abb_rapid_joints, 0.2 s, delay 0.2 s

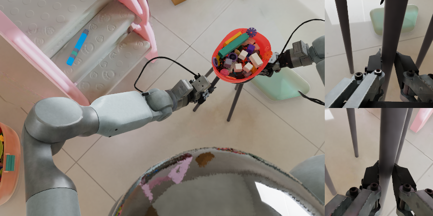R joints -45 34 8 46 26 30 -77, 416 -433 246, 30 74 -60, 94 -32 7, 15. L joints 169 91 -81 -70 -81 -8 -1, 398 -308 251, 13 -82 -56, -99 -16 0, 16. Camera 119 14 1236, 26 -11 -96, -37 -93 0
T_ROB_R: MoveAbsJ [-44.7,34.4,7.8,45.8,25.6,30.3,-76.9], vmax, fine, tool0;
T_ROB_R: g_MoveTo 14.5;
T_ROB_L: MoveAbsJ [168.7,91.5,-81.4,-69.6,-80.9,-8.3,-1.3], vmax, fine, tool0;
T_ROB_L: g_MoveTo 15.9;

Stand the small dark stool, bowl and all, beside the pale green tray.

T_ROB_R: MoveAbsJ [-43.8,34.0,5.1,45.0,26.9,31.0,-75.8], vmax, fine, tool0;
T_ROB_R: g_MoveTo 0.0;
T_ROB_L: MoveAbsJ [169.4,91.6,-81.8,-69.0,-80.4,-8.2,-1.1], vmax, fine, tool0;
T_ROB_L: g_MoveTo 0.0;
